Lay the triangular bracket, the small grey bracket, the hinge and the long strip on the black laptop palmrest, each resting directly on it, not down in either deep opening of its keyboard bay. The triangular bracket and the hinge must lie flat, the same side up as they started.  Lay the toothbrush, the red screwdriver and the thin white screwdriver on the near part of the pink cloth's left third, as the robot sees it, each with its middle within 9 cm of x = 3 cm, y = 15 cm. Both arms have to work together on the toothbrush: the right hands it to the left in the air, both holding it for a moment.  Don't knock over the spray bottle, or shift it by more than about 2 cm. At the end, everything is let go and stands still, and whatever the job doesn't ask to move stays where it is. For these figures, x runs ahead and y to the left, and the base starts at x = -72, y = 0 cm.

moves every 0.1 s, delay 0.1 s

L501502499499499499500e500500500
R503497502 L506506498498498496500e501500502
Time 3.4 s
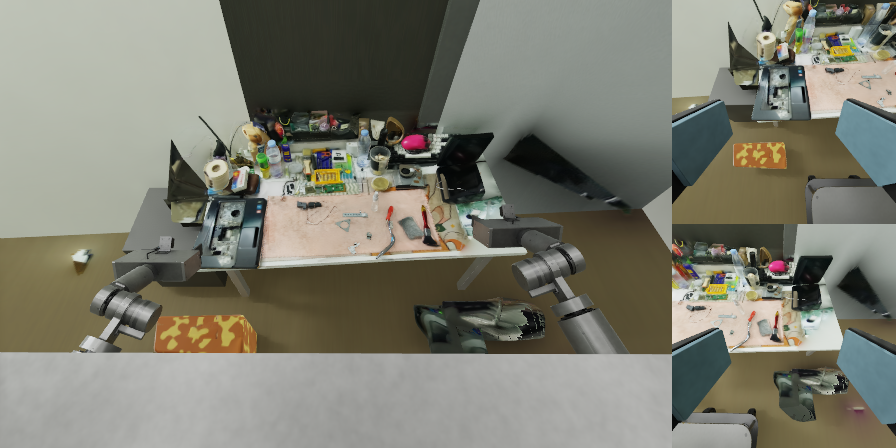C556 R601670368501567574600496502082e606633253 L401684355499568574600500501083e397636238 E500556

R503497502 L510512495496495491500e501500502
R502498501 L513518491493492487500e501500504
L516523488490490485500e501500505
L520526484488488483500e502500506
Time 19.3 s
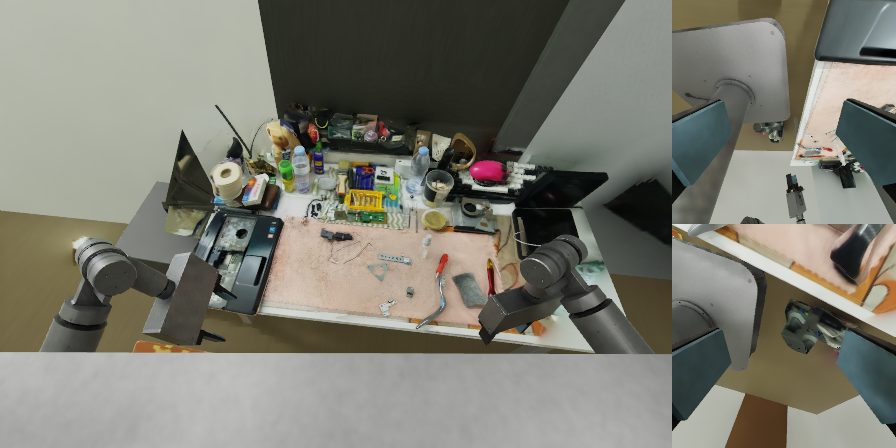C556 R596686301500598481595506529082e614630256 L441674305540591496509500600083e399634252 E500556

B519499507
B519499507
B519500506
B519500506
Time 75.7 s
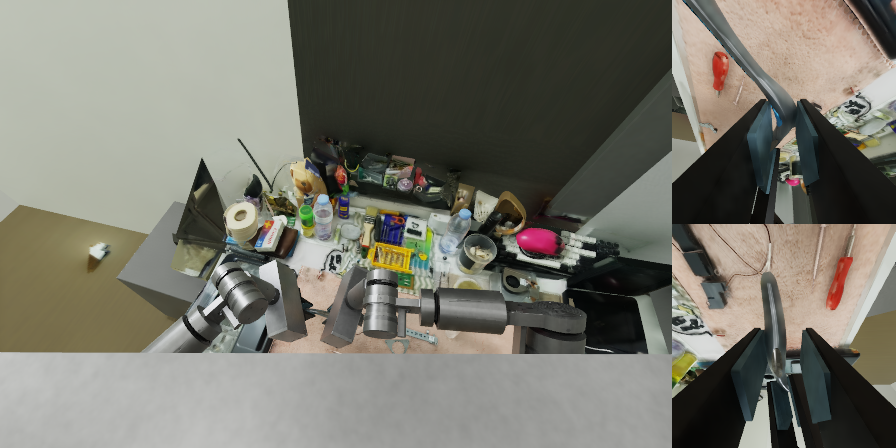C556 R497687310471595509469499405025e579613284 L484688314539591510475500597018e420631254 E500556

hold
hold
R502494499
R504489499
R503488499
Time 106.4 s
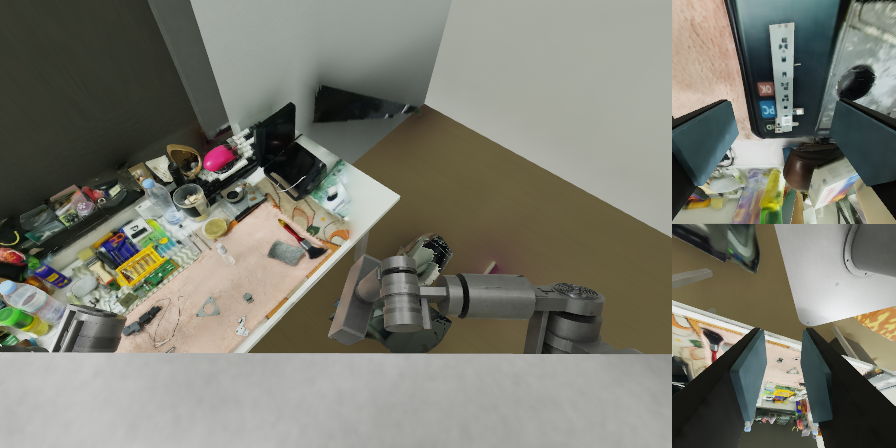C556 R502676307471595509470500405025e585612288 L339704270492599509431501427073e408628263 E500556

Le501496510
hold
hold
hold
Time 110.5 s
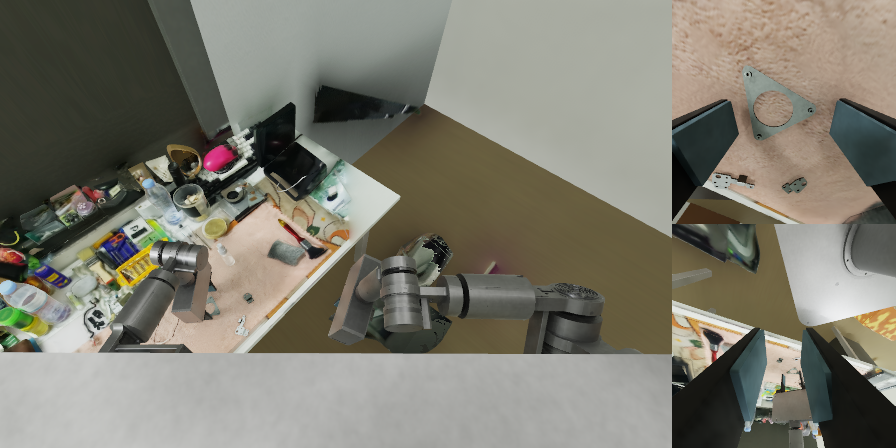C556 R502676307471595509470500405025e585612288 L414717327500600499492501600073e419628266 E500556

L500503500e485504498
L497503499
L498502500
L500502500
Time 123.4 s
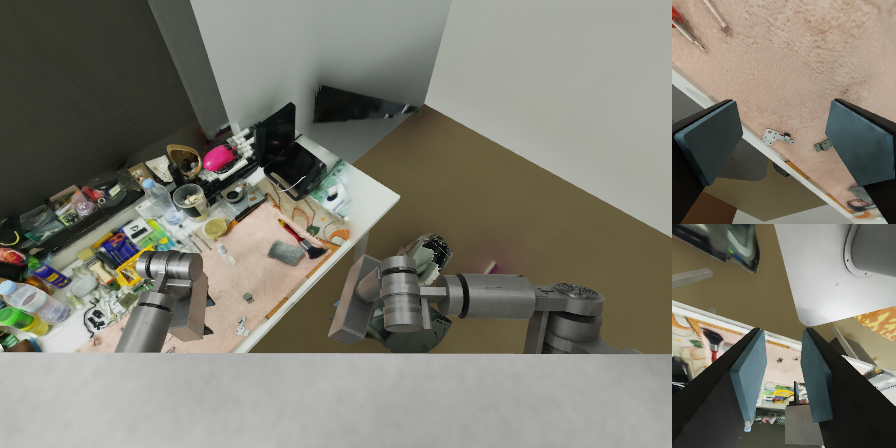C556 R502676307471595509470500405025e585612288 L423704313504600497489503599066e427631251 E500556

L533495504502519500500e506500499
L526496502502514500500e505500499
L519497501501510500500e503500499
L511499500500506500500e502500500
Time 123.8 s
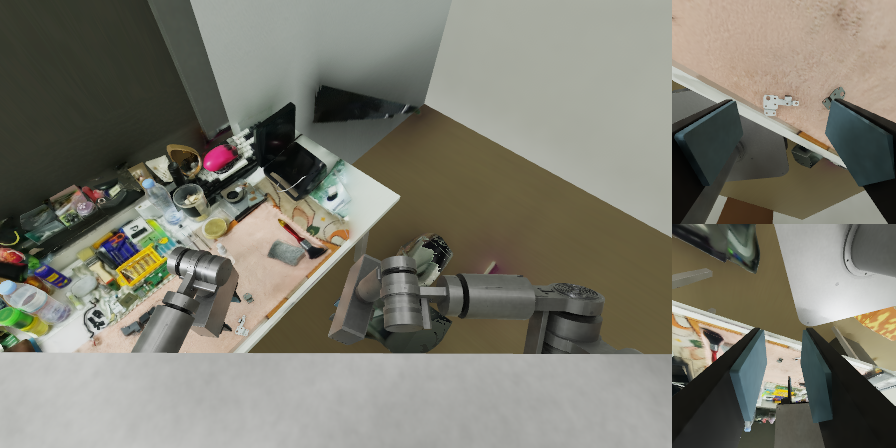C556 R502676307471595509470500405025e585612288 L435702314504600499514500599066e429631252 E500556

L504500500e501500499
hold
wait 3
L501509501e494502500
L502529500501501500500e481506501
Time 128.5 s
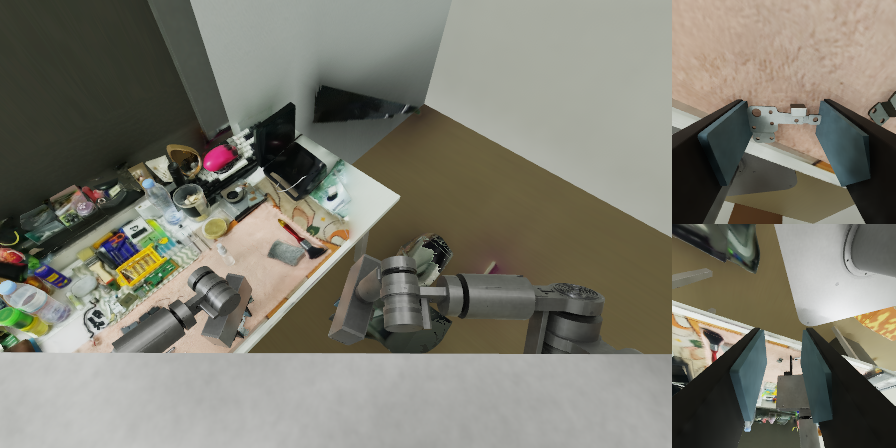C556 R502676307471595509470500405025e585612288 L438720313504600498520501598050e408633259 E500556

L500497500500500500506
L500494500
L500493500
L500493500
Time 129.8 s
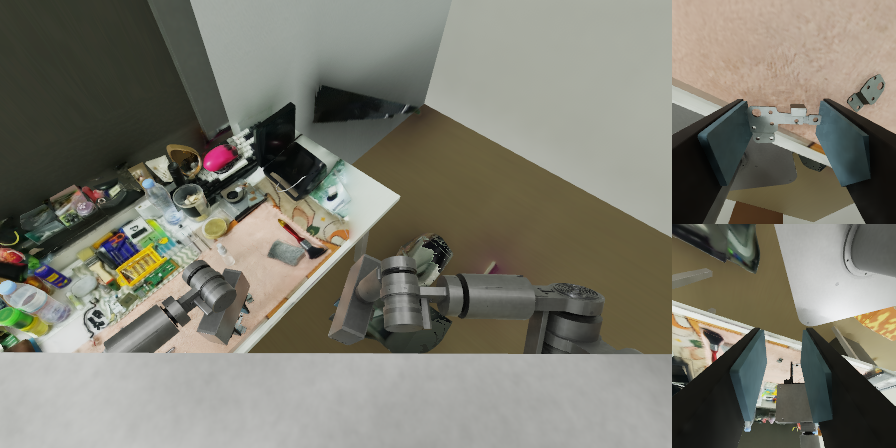C556 R502676307471595509470500405025e585612288 L438711313503600498520501598050e406633259 E500556

L499465500e497501499
L500486500e499501499
L501498500
hold
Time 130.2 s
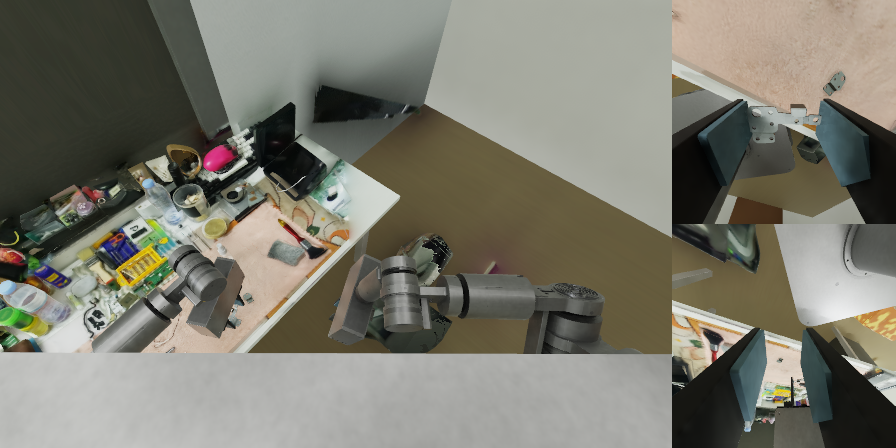C556 R502676307471595509470500405025e585612288 L438699313504600499520501598050e405633259 E500556

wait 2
L499500499e499501498
L498501498500501499500e499502496
L497503495499502498500e499502492
L495504491499503496500e499503489
L492505490499504495500e499504485
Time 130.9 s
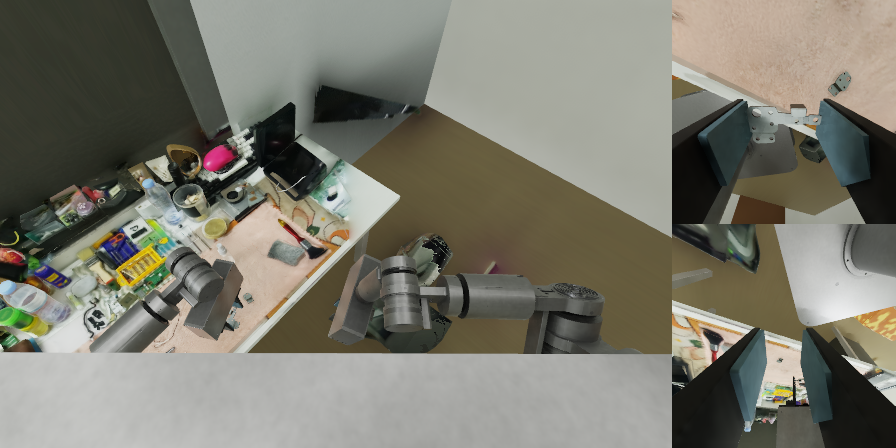C556 R502676307471595509470500405025e585612288 L437700312506600498523501597050e405633257 E500556

L489507487498504496500e500504484
L488507485498504495500e500504481
L485507483499504494500e499504478
L481508481500504495500e499504475
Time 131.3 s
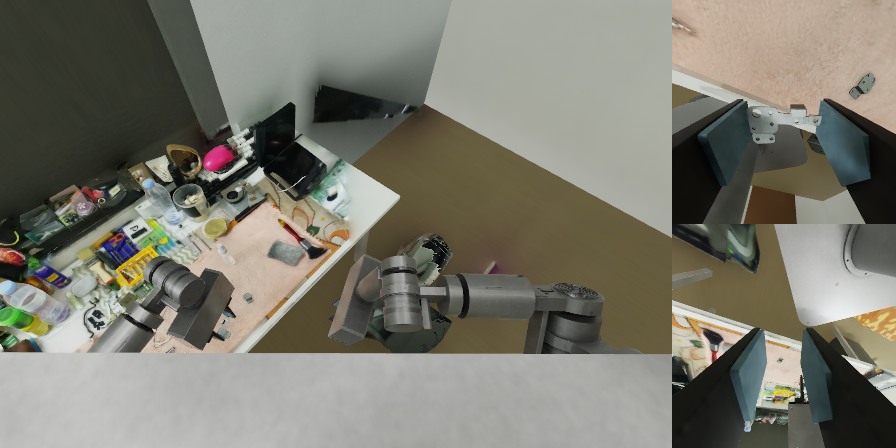C556 R502676307471595509470500405025e585612288 L432702306513599495530501595050e404635249 E500556

L478509478500505495500e500503473
L475508476500505495500e500502472
L471508474501505496500e500501471
L469507472502505497500e501500469
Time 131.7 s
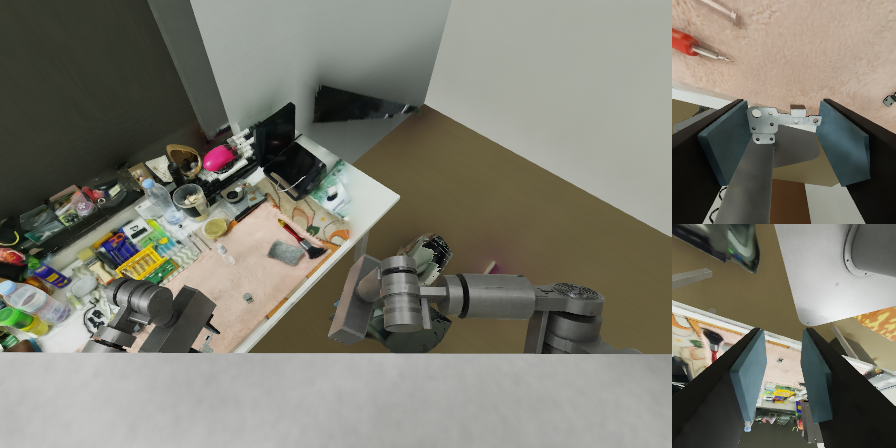C556 R502676307471595509470500405025e585612288 L423705298519598494537498593050e404636239 E500556

L466506469502505499500e502498468
L463505467503506500500e502497468
L461504464503506501500e502496468
L460502462502506502500e502495470
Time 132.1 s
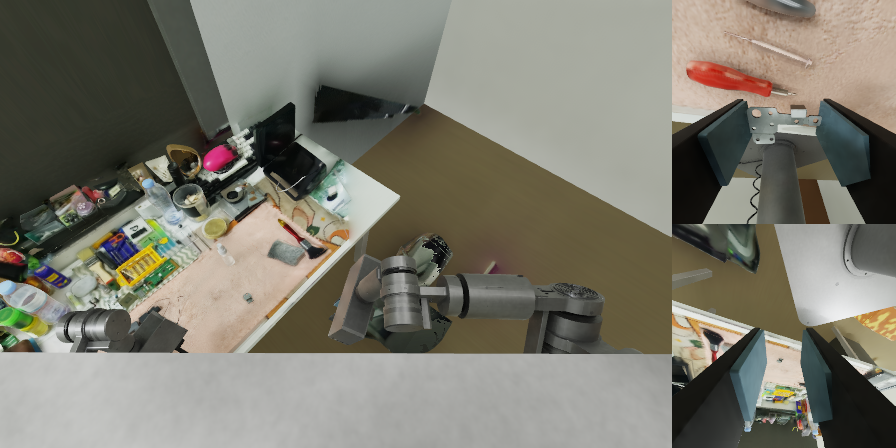C556 R502676307471595509470500405025e585612288 L406708283521598497547493588050e405635224 E500556

L460500462502506503500e502494471
L460498461502506504500e503493472
L462495460502506505500e504492473
L464493462501506506500e504492475
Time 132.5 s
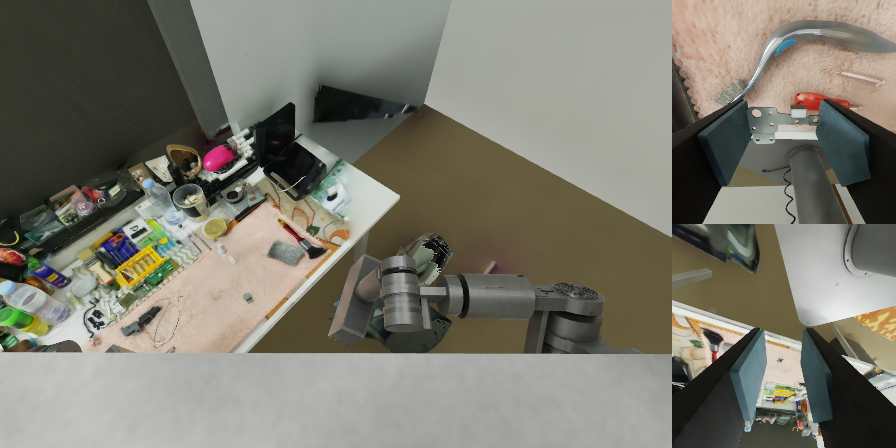C556 R502676307471595509470500405025e585612288 L389707267516599498556492582050e406632212 E500556

L466492463500506506500e503492478
L469491466500506505500e503492480
L473491469500506505500e503492483
L477491473500505505500e503493485
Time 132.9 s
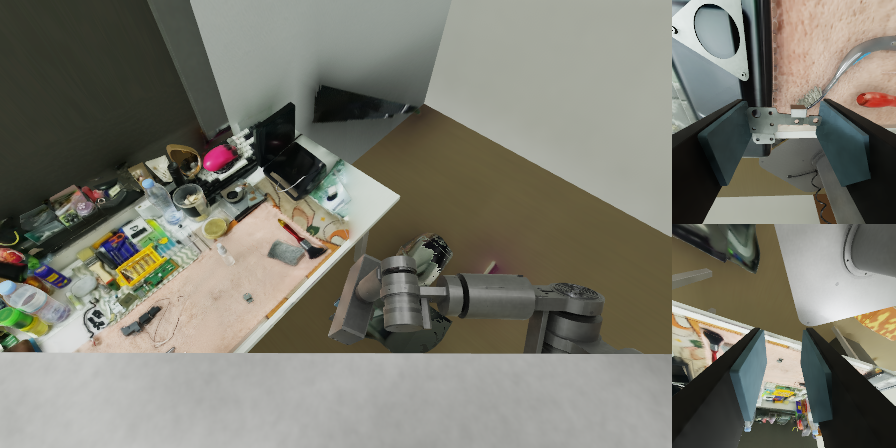C556 R502676307471595509470500405025e585612288 L375704252508600498564496576050e407629203 E500556

L482492478499504504500e502495489
L488494484499503503500e501496493
L494497492e501498495
L497499497e500500499
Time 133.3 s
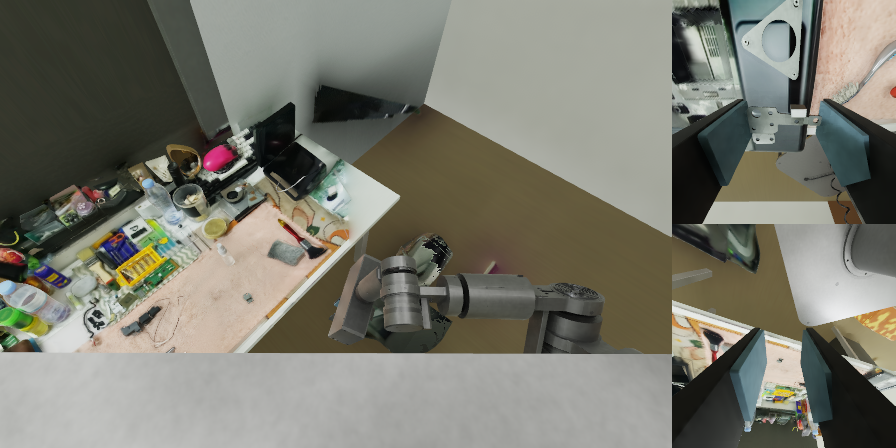C556 R502676307471595509470500405025e585612288 L368701244503600497569500573050e408627199 E500556

hold
hold
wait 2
L499512498e501500500
L499535493e503500500
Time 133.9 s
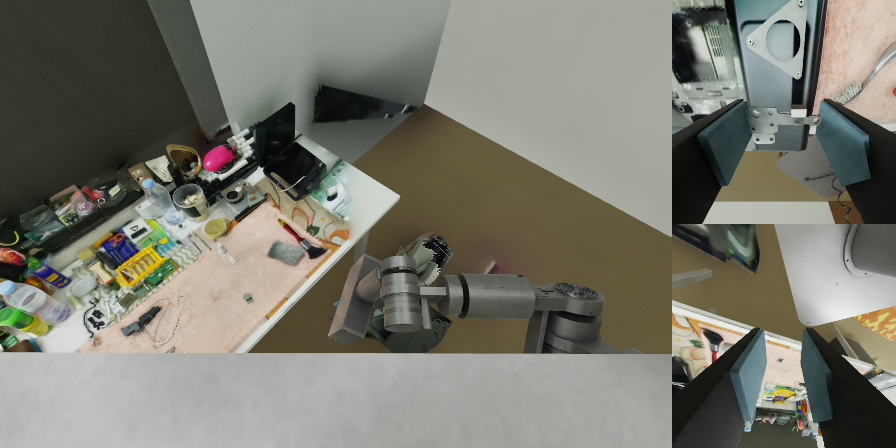C556 R502676307471595509470500405025e585612288 L367702243502600498569500573050e408626198 E500556

L501538491e503500500
L502518494e502500500
L500503498
hold
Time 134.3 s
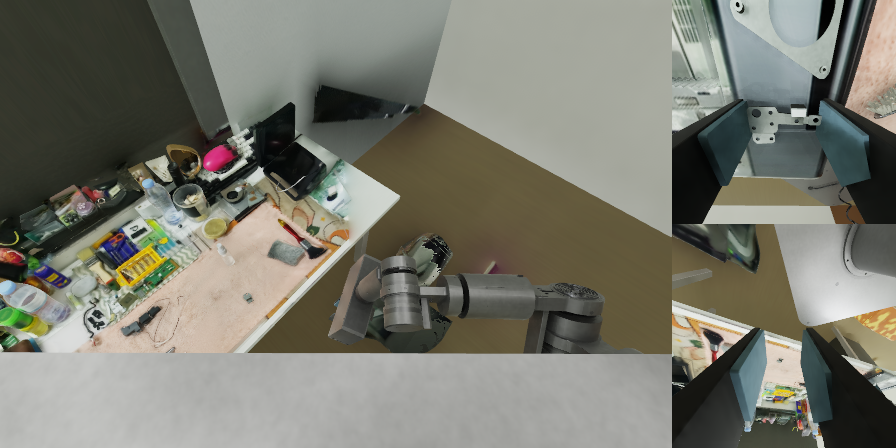C556 R502676307471595509470500405025e585612288 L367712241502600498568500573050e409626198 E500556

hold
hold
L500500500500500500514
L500500500500500500511
hold
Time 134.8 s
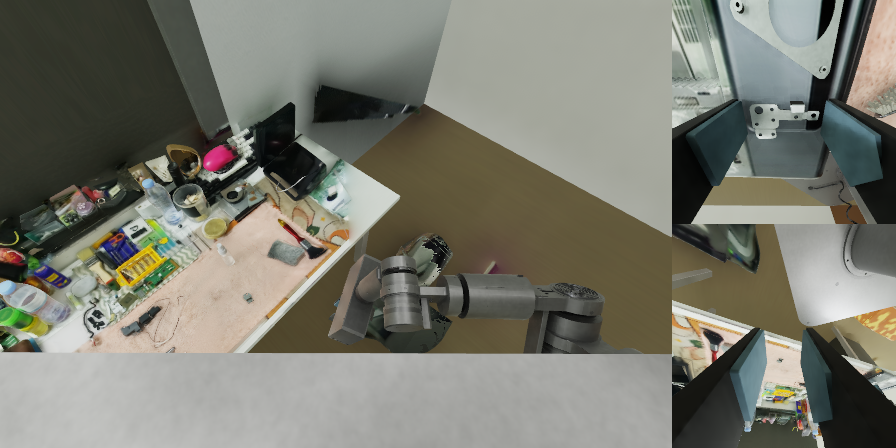C556 R502676307471595509470500405025e585612288 L367712241502600498568500573058e409626198 E500556

hold
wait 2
L501496500
L501491499
L501489499500500500495
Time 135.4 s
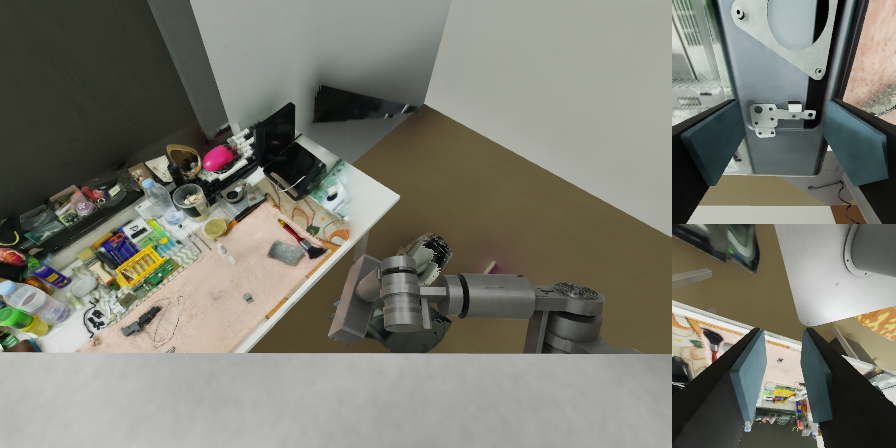C556 R502676307471595509470500405025e585612288 L367711241502600498569500573062e409626198 E500556

L500488500500500500495
L500487500500500500493
L500487500500500500493
L500487500500500500493
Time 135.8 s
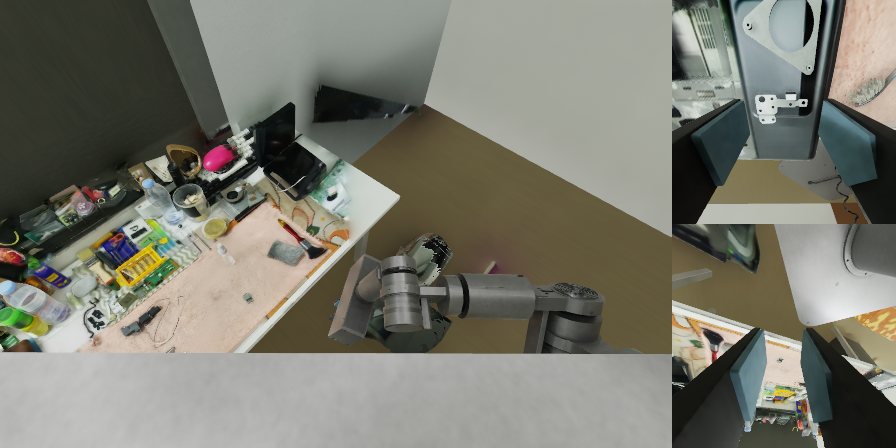C556 R502676307471595509470500405025e585612288 L368705241502600498569500572053e409626197 E500556

L499487500500500500493
L500494501500499500493
L500499500500499501493
Le497498496
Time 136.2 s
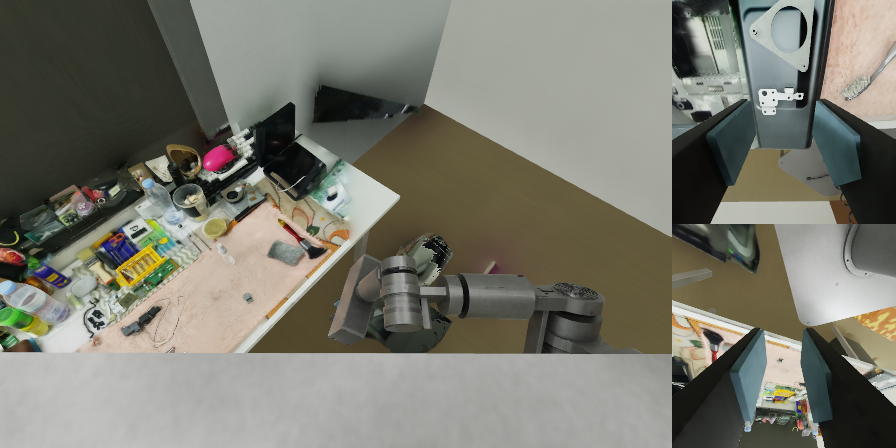C556 R502676307471595509470500405025e585612288 L368701241502600497569500572044e409626197 E500556

Le496498496
hold
hold
hold
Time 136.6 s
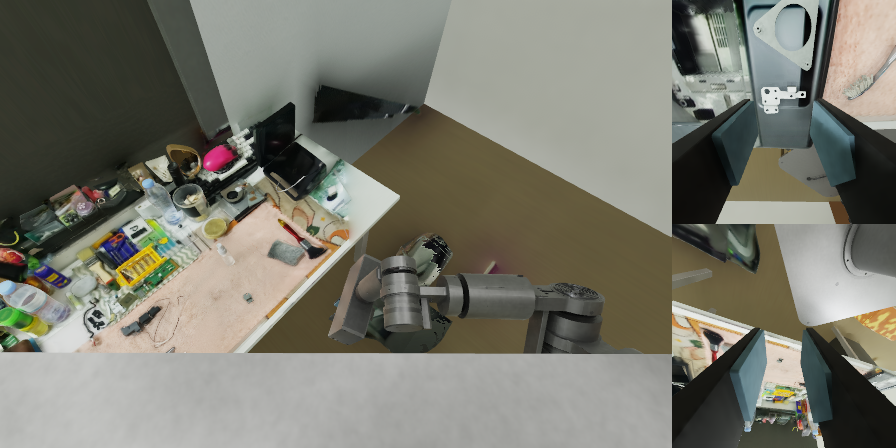C556 R502676307471595509470500405025e585612288 L368701240502600497568501573041e409625196 E500556

L504502504501500499500e498501501
L514507517501500496500e497505508
L527512532501500493500e497510519
L540515547502500491500e498514528
L551514559502500489500e498516536
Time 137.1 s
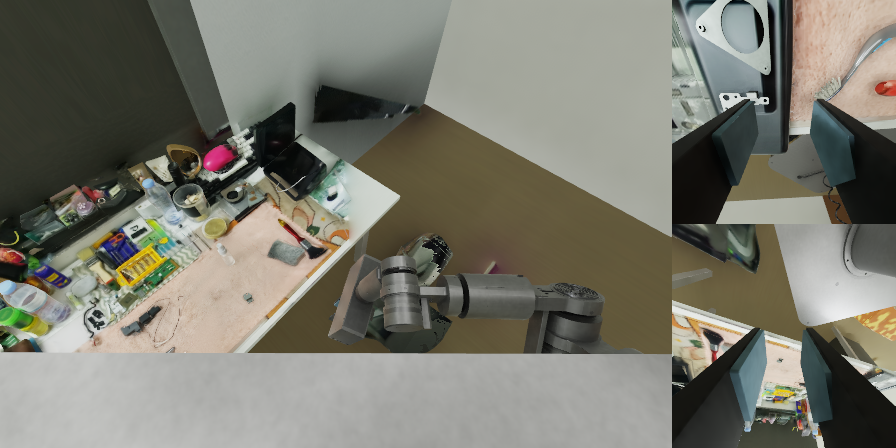C556 R502676307471595509470500405025e585612288 L374704248507600499568496573041e408627200 E500556

L559509567501502489500e497516544
L564503572501504490500e497515551
L566495574500506492500e498512556
L564488572500507495500e499508561
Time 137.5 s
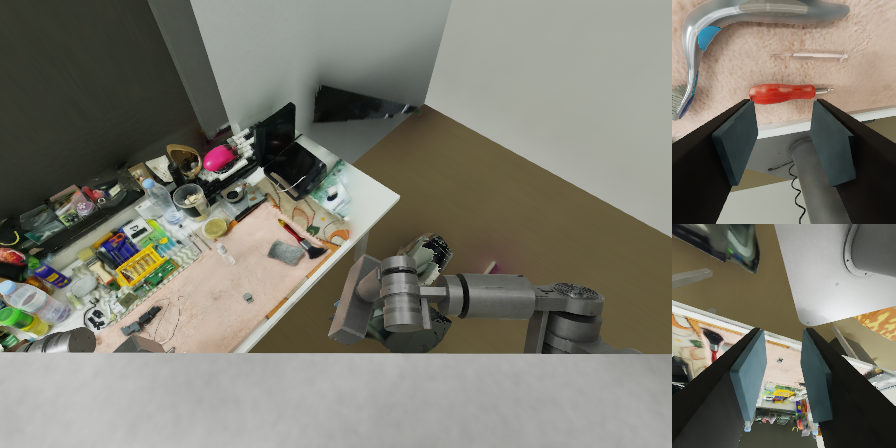C556 R502676307471595509470500405025e585612288 L403708280525597499568482571041e407634222 E500556

L559482568500508498500e500503562
L552477562500508502500e501497563
L544473557501508506500e502492561
L535472550502507509500e502488558
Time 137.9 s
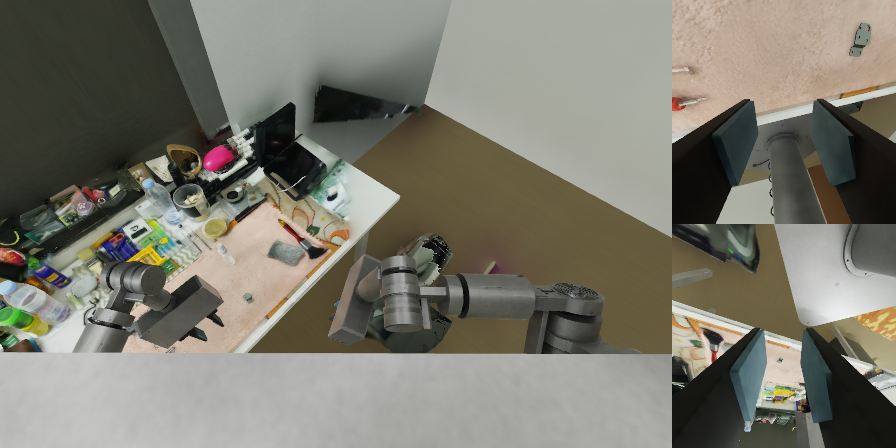C556 R502676307471595509470500405025e585612288 L426701305527596496574482564041e407635245 E500556

L525472546504506511500e502485552
L517473540504504512500e503483546
L510475534505503512500e503483539
L505479528505502511500e502485530
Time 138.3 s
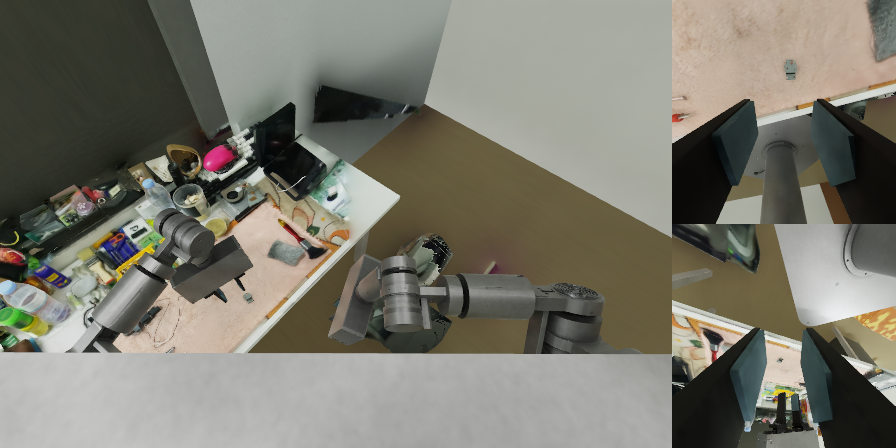C556 R502676307471595509470500405025e585612288 L438687326509600498582494557041e409628270 E500556

L503485520504501508500e502488522
L501491512503500504500e501493512
L500497504e500498504
hold
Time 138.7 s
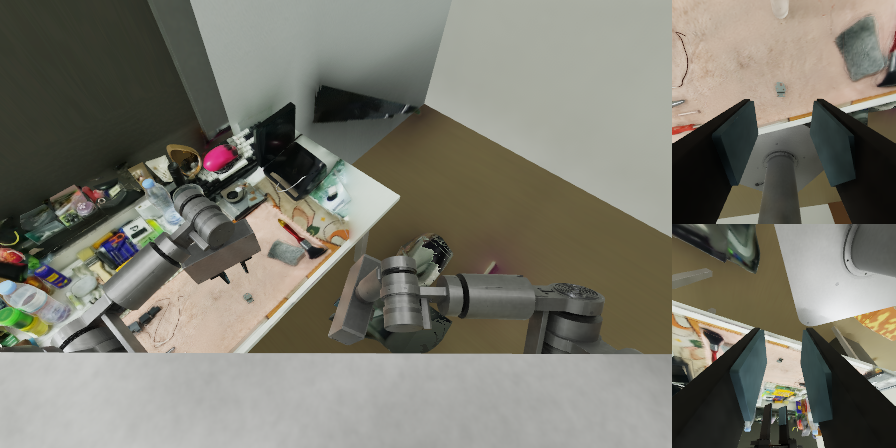C556 R502676307471595509470500405025e585612288 L440682334499600503583499555041e409624278 E500556

hold
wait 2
L501506501e501500500
L501521502e501501499
L501536501e501502497
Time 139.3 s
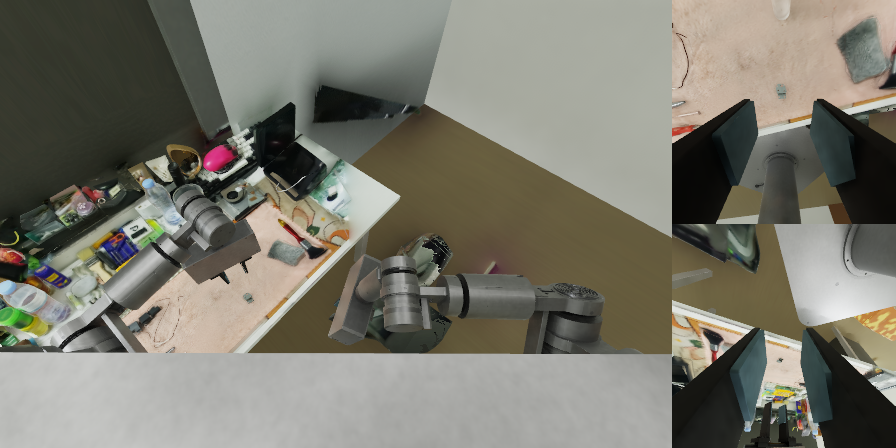C556 R502676307471595509470500405025e585612288 L439683334499600503583499556041e409624278 E500556

L500543498e502503496
L498539497e502503496
L498525497e501501498
L499510498e501500500
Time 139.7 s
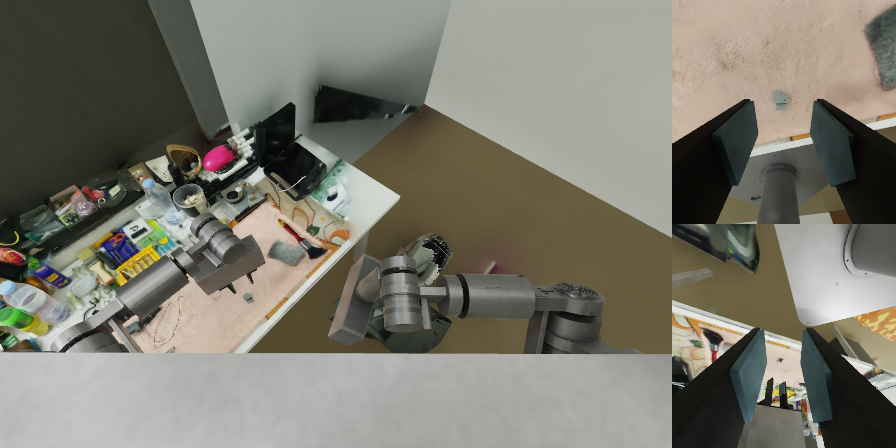C556 R502676307471595509470500405025e585612288 L439699334498600504583499556041e409625276 E500556

L499502499
hold
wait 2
L501510500e503499502
L502530500500498500500e506498503
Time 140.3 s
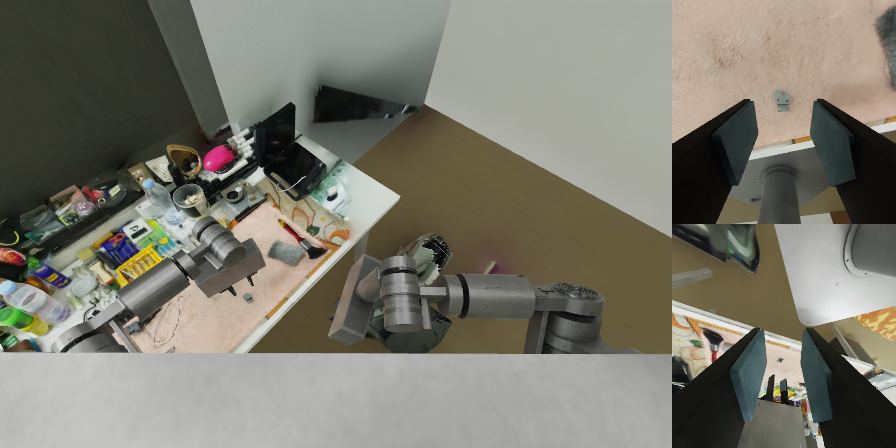C556 R502676307471595509470500405025e585612288 L439703334498600503583500557041e410625276 E500556

L500542497499497501500e508497504
L498533496499498501500e507498504
L498513498e502500500
L499502499
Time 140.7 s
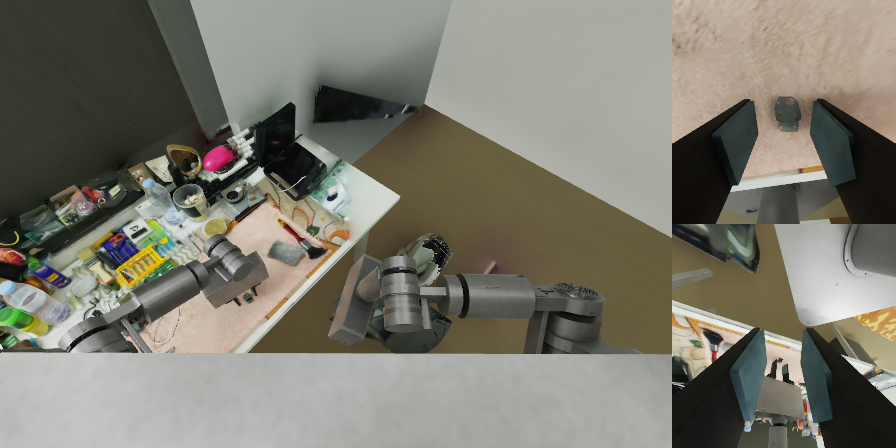C556 R502676307471595509470500405025e585612288 L438717332497600502581501558041e412624278 E500556

hold
hold
hold
L501501501501499500500
L502501501
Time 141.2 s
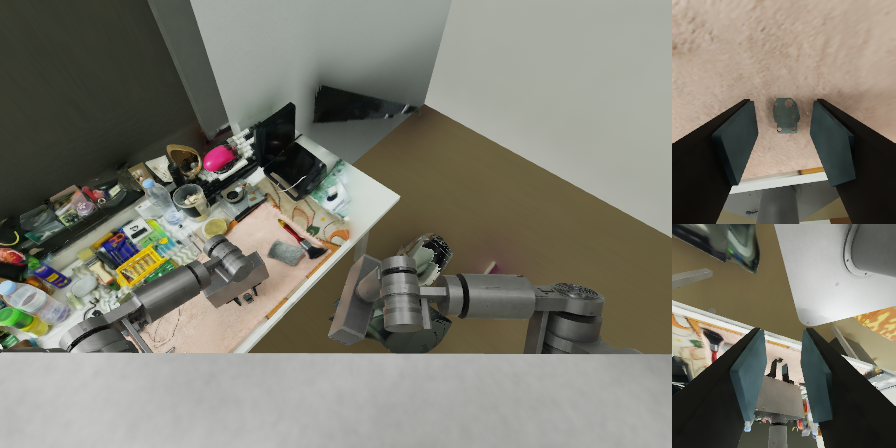C556 R502676307471595509470500405025e585612288 L438717333497600503581501559041e412624278 E500556

L502501500500499499500
L501502500
L500503500
L500503500e495498505
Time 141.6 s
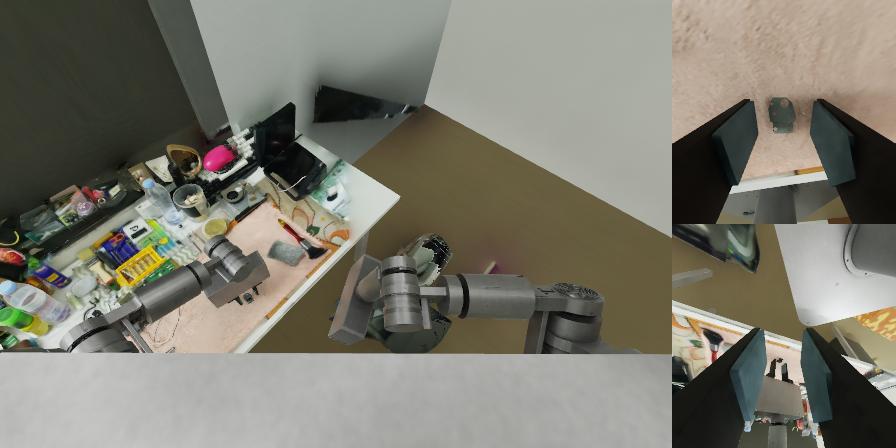C556 R502676307471595509470500405025e585612288 L439717333498600503581500559041e412624277 E500556

L500502501e494498506
L499502501
L500502500
L500503500
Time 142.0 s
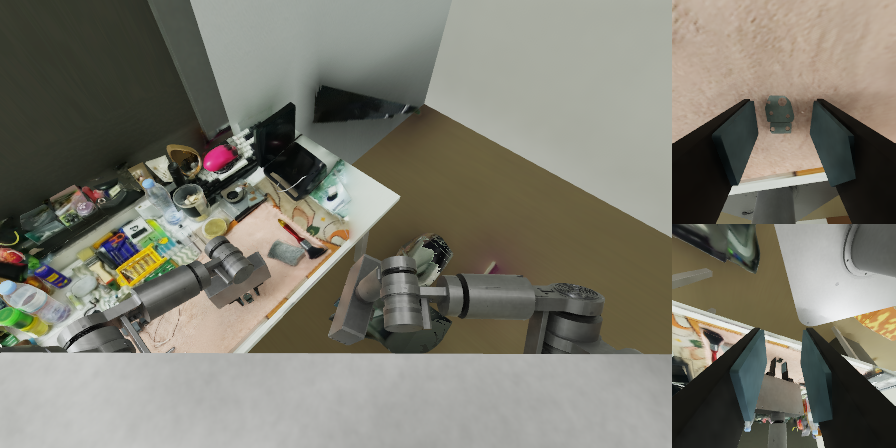C556 R502676307471595509470500405025e585612288 L440718333499600503580499559041e411623279 E500556

L501502500
L501501501
L500502501
Le496498504
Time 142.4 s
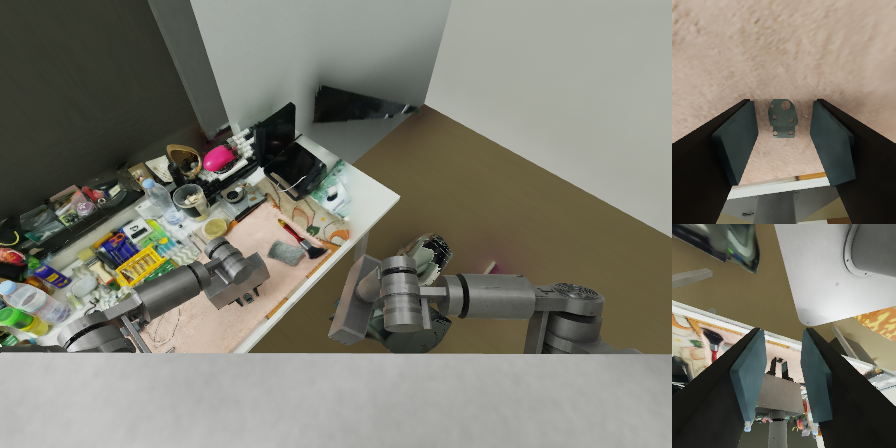C556 R502676307471595509470500405025e585612288 L439719333498600503580500560041e411623279 E500556

Le496498504
hold
hold
hold
